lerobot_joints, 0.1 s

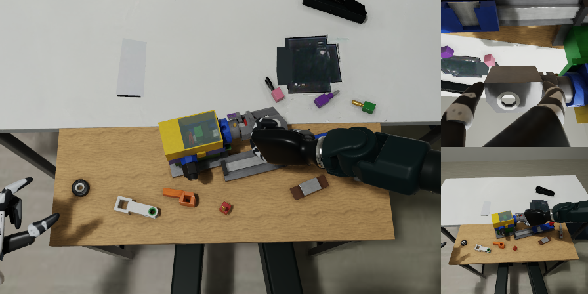R joints -91 -46 106 -4 -72 -2 -13, 478 -58 129, 63 17 -76, -24 97 1, 69, tips 11 53 189, 28 137 188, 7 87 132, -14 98 127, -34 112 121. L joints 12 38 26 -21 0 -18 -4, 324 350 228, 57 -82 0, 70 48 53, 67, tips 8 85 191, -3 153 195, 15 94 146, 37 102 140, 57 114 131. Camera 180 39 1017, 29 0 -96, 1 -100 0
{"right_j1.pos": -90.5, "right_j2.pos": -45.8, "right_j3.pos": 106.0, "right_j4.pos": -4.1, "right_j5.pos": -71.7, "right_j6.pos": -1.8, "right_j7.pos": -13.3, "right_grip.pos": 70, "right_thumb_x.pos": 11.2, "right_thumb_y.pos": 52.9, "right_thumb_z.pos": 189.4, "right_index_x.pos": 28.1, "right_index_y.pos": 136.6, "right_index_z.pos": 188.0, "right_middle_x.pos": 7.1, "right_middle_y.pos": 87.2, "right_middle_z.pos": 131.7, "right_ring_x.pos": -14.4, "right_ring_y.pos": 98.1, "right_ring_z.pos": 126.9, "right_little_x.pos": -33.8, "right_little_y.pos": 112.1, "right_little_z.pos": 120.9, "left_j1.pos": 12.1, "left_j2.pos": 37.7, "left_j3.pos": 25.6, "left_j4.pos": -20.6, "left_j5.pos": -0.1, "left_j6.pos": -18.3, "left_j7.pos": -4.0, "left_grip.pos": 68, "left_thumb_x.pos": 7.9, "left_thumb_y.pos": 85.3, "left_thumb_z.pos": 191.4, "left_index_x.pos": -2.8, "left_index_y.pos": 153.0, "left_index_z.pos": 195.3, "left_middle_x.pos": 15.2, "left_middle_y.pos": 94.1, "left_middle_z.pos": 146.0, "left_ring_x.pos": 37.0, "left_ring_y.pos": 101.9, "left_ring_z.pos": 139.6, "left_little_x.pos": 57.1, "left_little_y.pos": 113.6, "left_little_z.pos": 131.4}

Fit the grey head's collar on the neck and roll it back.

{"right_j1.pos": -90.6, "right_j2.pos": -45.3, "right_j3.pos": 105.9, "right_j4.pos": -4.4, "right_j5.pos": -71.9, "right_j6.pos": -1.6, "right_j7.pos": -12.7, "right_grip.pos": 24, "right_thumb_x.pos": 11.3, "right_thumb_y.pos": 52.7, "right_thumb_z.pos": 189.4, "right_index_x.pos": 28.0, "right_index_y.pos": 136.3, "right_index_z.pos": 188.1, "right_middle_x.pos": 7.1, "right_middle_y.pos": 87.2, "right_middle_z.pos": 131.6, "right_ring_x.pos": -14.4, "right_ring_y.pos": 98.2, "right_ring_z.pos": 126.8, "right_little_x.pos": -33.8, "right_little_y.pos": 112.1, "right_little_z.pos": 120.9, "left_j1.pos": 12.1, "left_j2.pos": 37.7, "left_j3.pos": 25.6, "left_j4.pos": -20.6, "left_j5.pos": -0.1, "left_j6.pos": -18.3, "left_j7.pos": -4.0, "left_grip.pos": 71, "left_thumb_x.pos": 8.0, "left_thumb_y.pos": 85.9, "left_thumb_z.pos": 191.2, "left_index_x.pos": -2.7, "left_index_y.pos": 152.6, "left_index_z.pos": 195.3, "left_middle_x.pos": 15.2, "left_middle_y.pos": 94.1, "left_middle_z.pos": 146.0, "left_ring_x.pos": 37.0, "left_ring_y.pos": 101.9, "left_ring_z.pos": 139.6, "left_little_x.pos": 57.1, "left_little_y.pos": 113.6, "left_little_z.pos": 131.4}
